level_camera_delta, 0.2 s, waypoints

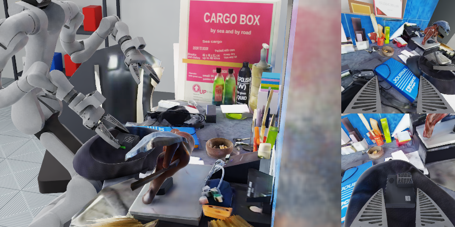R -195 731 1508, 74 67 -9, -28 19 -94, 81. L -103 610 1861, 45 55 -71, -75 -20 -63, 102. Camera 836, 0 38 92, 100 0 0

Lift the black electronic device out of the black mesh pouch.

R511476509496481499494 L506495482507518499499
